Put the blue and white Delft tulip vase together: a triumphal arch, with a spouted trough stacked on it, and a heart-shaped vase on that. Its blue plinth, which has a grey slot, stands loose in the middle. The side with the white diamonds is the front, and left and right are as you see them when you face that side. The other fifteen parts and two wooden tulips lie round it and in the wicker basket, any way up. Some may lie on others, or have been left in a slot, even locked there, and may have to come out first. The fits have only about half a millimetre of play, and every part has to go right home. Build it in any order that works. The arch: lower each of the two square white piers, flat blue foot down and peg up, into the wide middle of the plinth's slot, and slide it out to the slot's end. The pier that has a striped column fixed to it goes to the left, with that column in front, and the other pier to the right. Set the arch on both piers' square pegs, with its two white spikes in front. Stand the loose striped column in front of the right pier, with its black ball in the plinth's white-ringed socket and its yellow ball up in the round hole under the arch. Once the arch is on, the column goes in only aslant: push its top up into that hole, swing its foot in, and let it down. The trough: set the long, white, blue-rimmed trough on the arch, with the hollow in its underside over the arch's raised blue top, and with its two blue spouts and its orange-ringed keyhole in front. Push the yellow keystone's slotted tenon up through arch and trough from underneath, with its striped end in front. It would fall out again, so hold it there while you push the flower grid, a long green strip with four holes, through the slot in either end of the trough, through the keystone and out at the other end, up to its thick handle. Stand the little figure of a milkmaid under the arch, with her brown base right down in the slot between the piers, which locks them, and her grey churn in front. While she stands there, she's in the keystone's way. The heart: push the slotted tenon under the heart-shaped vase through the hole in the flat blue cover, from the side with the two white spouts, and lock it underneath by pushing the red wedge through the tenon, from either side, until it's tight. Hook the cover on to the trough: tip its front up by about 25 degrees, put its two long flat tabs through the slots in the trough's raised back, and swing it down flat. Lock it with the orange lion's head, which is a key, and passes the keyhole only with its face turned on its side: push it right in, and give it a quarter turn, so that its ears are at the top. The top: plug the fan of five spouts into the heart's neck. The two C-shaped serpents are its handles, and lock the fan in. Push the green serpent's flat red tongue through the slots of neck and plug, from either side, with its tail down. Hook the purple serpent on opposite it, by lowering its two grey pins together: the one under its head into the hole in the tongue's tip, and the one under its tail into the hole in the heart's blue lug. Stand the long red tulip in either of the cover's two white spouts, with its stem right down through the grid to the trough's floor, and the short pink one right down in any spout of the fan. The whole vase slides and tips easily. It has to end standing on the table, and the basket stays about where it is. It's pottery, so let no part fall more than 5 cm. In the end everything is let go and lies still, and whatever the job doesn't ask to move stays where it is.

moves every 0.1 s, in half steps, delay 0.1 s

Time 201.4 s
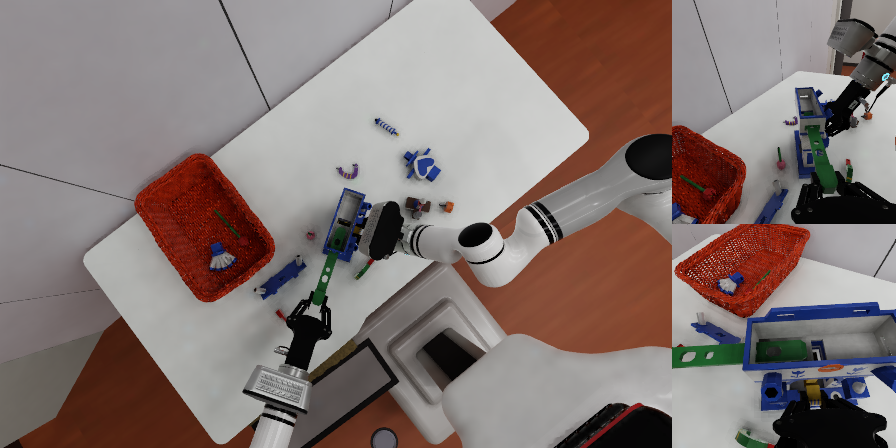C585 R511689260451586515532502595016e595600273 L491671226526550583595502469022e508634122

R497496504
R497496504
R497496504
R497496504
R497496504
R499498504
hold
